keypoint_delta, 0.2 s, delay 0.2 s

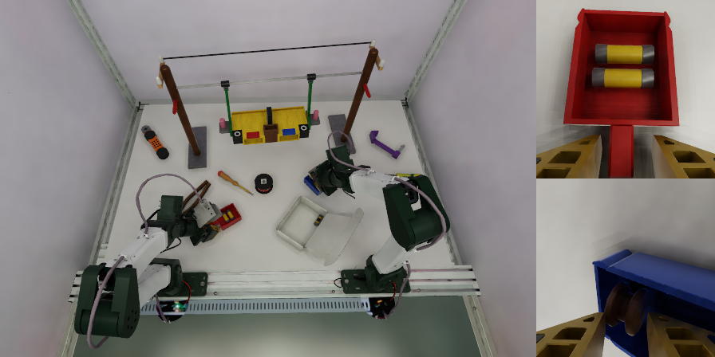R 154 918 521, -38 82 43, 51 57 -64, 24. L -195 934 353, 57 75 33, 54 -4 -84, 31. Camera 950, -1 87 50, 100 1 0

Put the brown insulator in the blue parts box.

R506464498495485515500496512 L500502501506496501502494509
